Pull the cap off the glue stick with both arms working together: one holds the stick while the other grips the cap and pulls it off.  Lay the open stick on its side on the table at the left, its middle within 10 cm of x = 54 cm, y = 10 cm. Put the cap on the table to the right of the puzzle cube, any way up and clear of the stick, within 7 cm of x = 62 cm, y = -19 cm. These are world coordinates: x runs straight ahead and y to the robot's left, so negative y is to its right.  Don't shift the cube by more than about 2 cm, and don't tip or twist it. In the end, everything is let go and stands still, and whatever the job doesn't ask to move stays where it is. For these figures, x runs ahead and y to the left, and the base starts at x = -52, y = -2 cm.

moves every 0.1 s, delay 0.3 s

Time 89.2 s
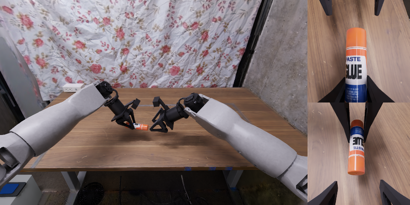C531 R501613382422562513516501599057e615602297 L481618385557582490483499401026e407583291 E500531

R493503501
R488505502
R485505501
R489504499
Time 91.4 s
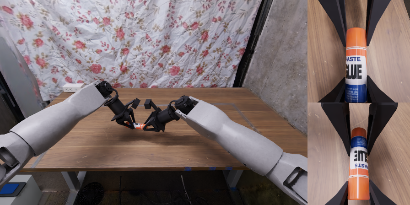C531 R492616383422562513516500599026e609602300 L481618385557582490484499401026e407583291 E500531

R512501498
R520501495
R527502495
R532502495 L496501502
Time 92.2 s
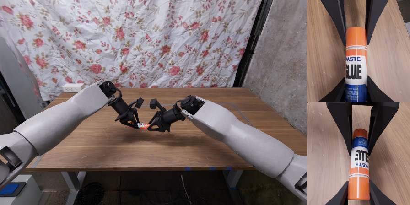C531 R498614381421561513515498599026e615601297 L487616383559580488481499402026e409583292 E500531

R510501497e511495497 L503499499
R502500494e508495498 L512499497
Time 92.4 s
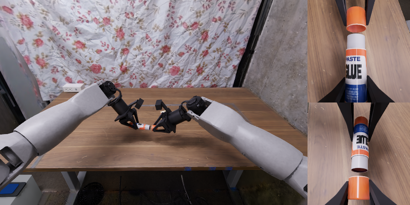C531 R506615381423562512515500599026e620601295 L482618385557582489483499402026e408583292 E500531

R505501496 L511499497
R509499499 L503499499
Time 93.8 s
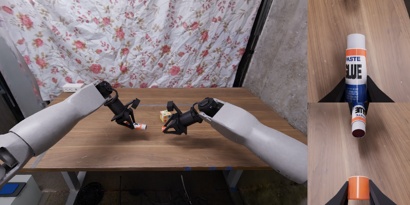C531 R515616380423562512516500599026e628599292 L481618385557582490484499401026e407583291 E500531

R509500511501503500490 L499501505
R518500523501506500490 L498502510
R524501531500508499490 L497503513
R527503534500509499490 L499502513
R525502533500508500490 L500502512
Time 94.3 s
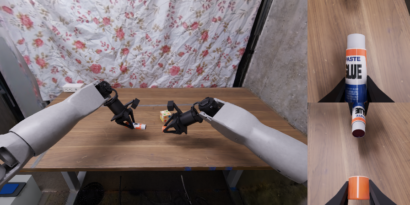C531 R516616381422562513517500599026e628599292 L479618386557582490484499401026e408583292 E500531

R516499522500505500490 L500501508e505491506
R516500523500506500490 L499503507e503491505
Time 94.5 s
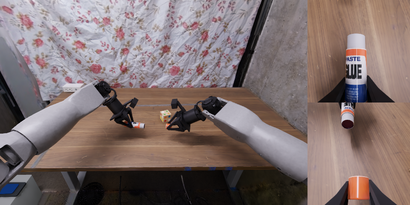C531 R521617387424562517523500597026e628599292 L478619389557582491485499401026e409583293 E500531

R519502526500507500490 L498501510
R523504531500508500490 L497500513
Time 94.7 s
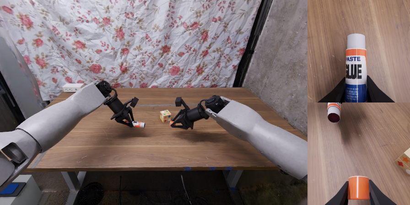C531 R526618393425562521528500596026e628598292 L478620391557582490484499401026e411582294 E500531

R516503523501506499490 L498501509
R516503523501506499490 L501504507
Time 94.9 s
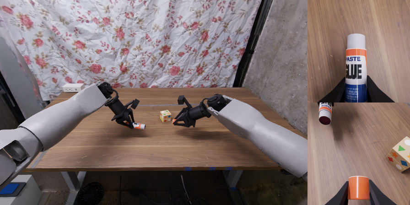C531 R529618397425562524531501595026e628598293 L478622391556582489484499401026e412581295 E500531

R516504525500507500490 L500506507
R521506531500509500490 L500508509
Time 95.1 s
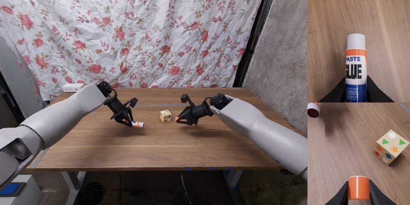C531 R534619403427562528536501593026e627597294 L477622394557582491485499401026e413580296 E500531

R516505522500506500490 L499506506e505493505
R514507521500506500490 L500508505e505494505
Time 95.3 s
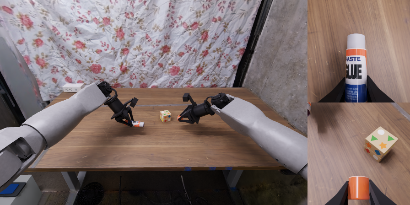C531 R536620407428562531540500592026e626597294 L477622395557582491484500401026e414581297 E500531

R516510525501507500490 L499507507
R518512527501508500490 L498507510
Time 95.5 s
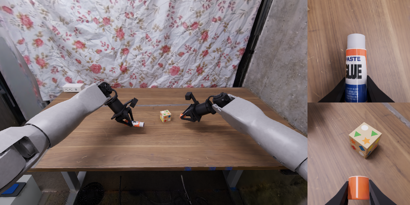C531 R541621412430562535545500589026e625597295 L477625396557582490484499401026e415581297 E500531

R514510519500506499490 L500507506
R509512513500503499490 L501510503
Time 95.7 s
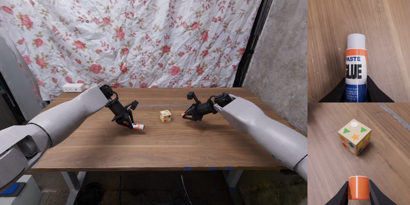C531 R544622416431562538548500587026e623597296 L477627397556582489484498401026e416580298 E500531

R505513511 L501512502
R504514510 L501512503
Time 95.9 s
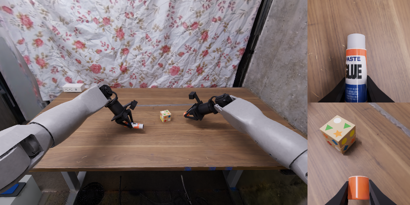C531 R547625421434562542553500585026e622597297 L476628399557582490484499401026e417580299 E500531

R504513507 L500513501
R503511505 L500511500
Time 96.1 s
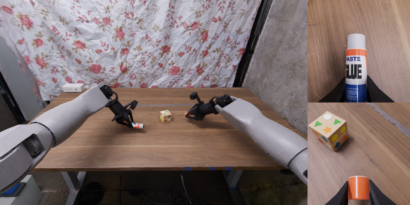C531 R549627424434562543554499584026e620597297 L476629399557582491484500401026e418580299 E500531

R502508505 L500508501e502497502
R502507504 L500507501e502496502
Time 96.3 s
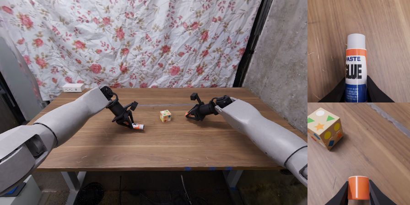C531 R550629425434562543555499584026e619597298 L476631400557581491484500401026e419581300 E500531

R502506504 L500504502
R501506504 L500502503
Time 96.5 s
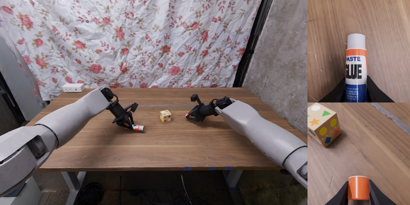C531 R551631426434562543555499584026e618598298 L476633400557582491484500401026e420582300 E500531

R502507504 L501503502
R501504503 L501502501
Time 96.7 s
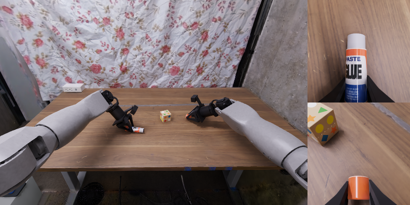C531 R551632427434562543555499584026e617598299 L476636399557581490484499401026e420581300 E500531

R500502502
hold
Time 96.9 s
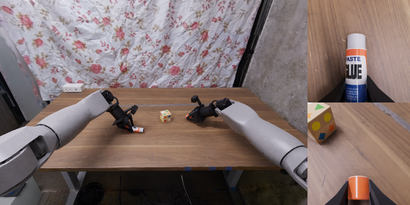C531 R552634428434562543555499584026e616598299 L476636400557581490484499401026e420581300 E500531

hold
hold
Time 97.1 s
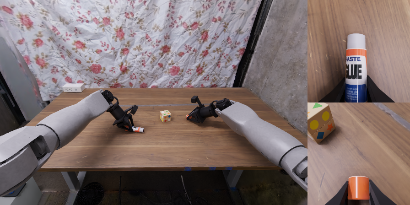C531 R552634428434561543555499584026e616598299 L476636400557581490484499401026e420581300 E500531

R500501500500500500532 L500500501500500500533
R500501500500500500532 L500500500500500500533
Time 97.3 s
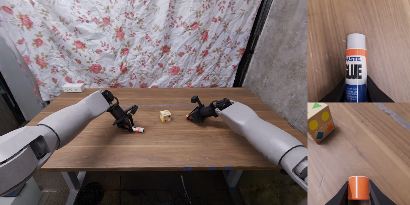C531 R552634428434561543555499584026e616598299 L476636400557581490484499401026e420581300 E500531

R500501500500500500528 L500500500500500500529
R500500500500500500509 L500499500500500500509
R500491499 L499490500
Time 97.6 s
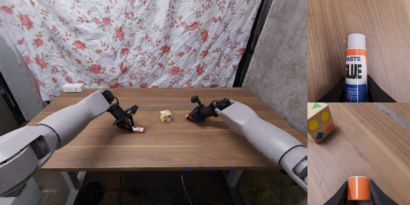C531 R552634428434561543555499584039e616598299 L476636400557581490484500401039e421581300 E500531

R501481499 L499481500
R503465498 L496465500
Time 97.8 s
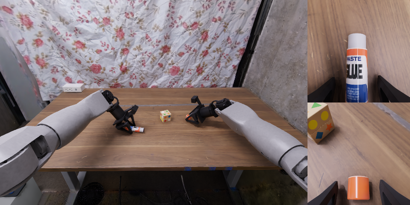C531 R552634428434562543555499584056e616598299 L476636400557582491484500401057e421581300 E500531

R508453497 L492452502
R515447496 L486446504
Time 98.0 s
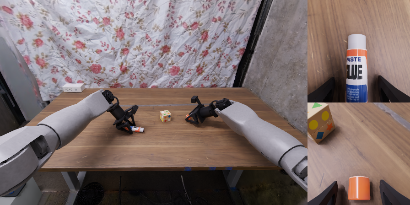C531 R551634428434562543554499584057e616597299 L477635400557582490484499401057e420581300 E500531

R519448494 L485446505
R513470495 L491467503
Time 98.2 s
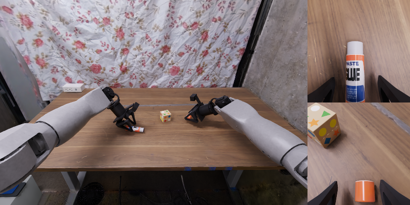C531 R551628426434563542554500584057e618596299 L477629399556582489483499401057e419579300 E500531

R506489498 L498487501
R503500499
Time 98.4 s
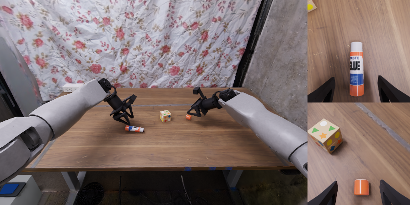C531 R553618426434562543554499584057e621593299 L474619400556582490484499401057e418574301 E500531

R498504498 L501504498
R499503499 L501503498
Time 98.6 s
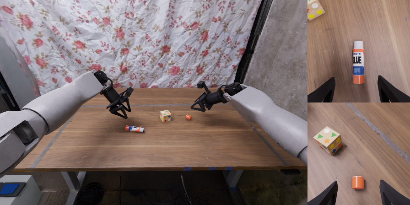C531 R557610426434561544554498584057e624590299 L471611402557582492484501401057e416571301 E500531

L501501499
hold
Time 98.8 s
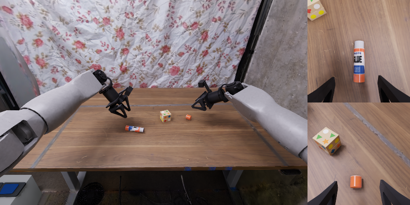C531 R557610426434561544554498584057e625590299 L471611402557582492484501401057e416571301 E500531

hold
hold
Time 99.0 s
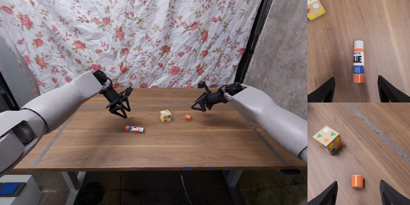C531 R557611425434561544554498584057e625590299 L471612401557582491484501401057e416571301 E500531

hold
hold
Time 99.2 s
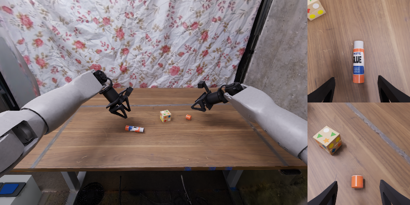C531 R557611425434561544554499584057e625590299 L471612401557582491484500401057e416571301 E500531

hold
hold
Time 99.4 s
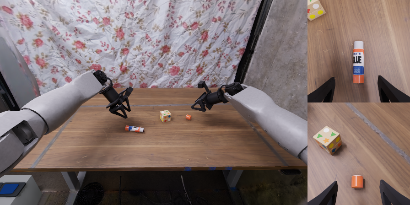C531 R557611425434561544554499584057e625590299 L471612401557582491484500401057e416571301 E500531

hold
hold
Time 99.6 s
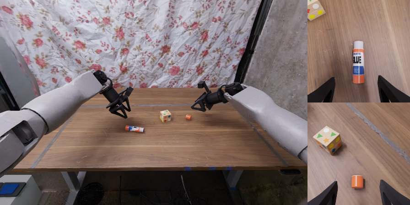C531 R557611425434561544554499584057e625590299 L471612401557582491484500401057e416571301 E500531

hold
hold
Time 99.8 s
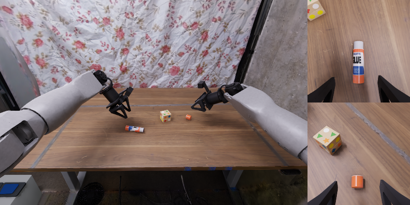C531 R557611425434561544554499584057e625590299 L471612401557582491484500401057e416571301 E500531

hold
hold
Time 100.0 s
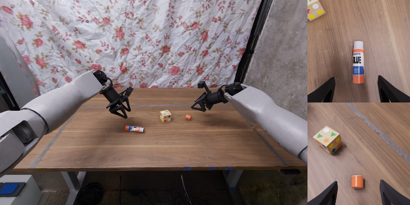C531 R557611425434561544554499584057e625590299 L472612401557582491484500401057e416571301 E500531

done
